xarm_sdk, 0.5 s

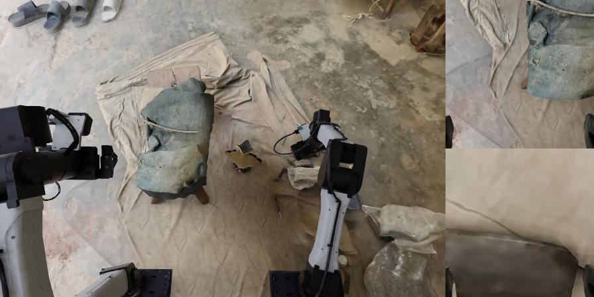R 500 -357 24, 11 -3 -99, 37 -93 6, 98. L 272 295 491, 47 0 -88, 1 -100 0, 98. Camera 56 -10 1031, 41 1 -91, 1 -100 0
right.set_servo_cartesian([500.2, -357.4, 24.0, 176.3, -5.1, 22.0])
right.set_gripper_position(845)
left.set_servo_cartesian([272.1, 295.0, 491.1, -179.9, -28.0, 0.3])
left.set_gripper_position(850)

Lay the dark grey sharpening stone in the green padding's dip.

right.set_servo_cartesian([495.3, -355.9, 16.2, 176.7, -4.8, 21.5])
right.set_gripper_position(850)
